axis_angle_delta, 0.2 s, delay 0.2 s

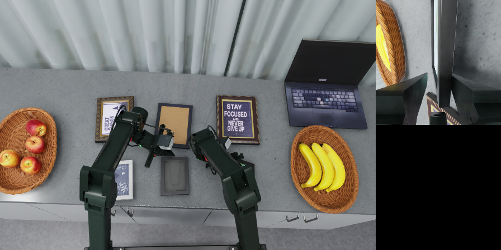R 323 -227 67, -6 -74 -66, 5 66 -75, 31. L 352 22 125, -26 -77 -58, 95 -31 -2, 0. Camera -8 2 1135, 43 -4 -90, -1 -100 4

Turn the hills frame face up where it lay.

right position: 0.1 1.0 -1.9; rotation: 0.99 -0.08 0.10 4.6; gripper: 6.6
left position: 0.0 0.0 0.0
